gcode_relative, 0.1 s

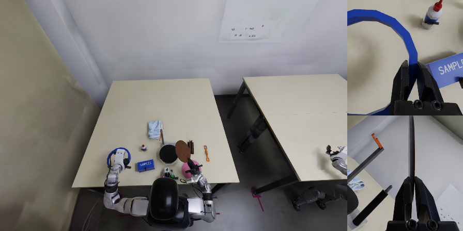R 266 -123 188, 68 50 54, 0 -73 69, 5. L 285 290 133, 67 -11 -74, -17 -99 0, 12. Camera -65 -41 1072, 62 1 -79, 0 -100 -2

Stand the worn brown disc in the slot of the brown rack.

T1 G91 G1 X1.0 Y-13.2 Z4.1 A6.1 B2.3 C-1.5 S0.0
T2 G91 G1 X0.0 Y0.0 Z0.0 A0.0 B0.0 C0.0 S0.0
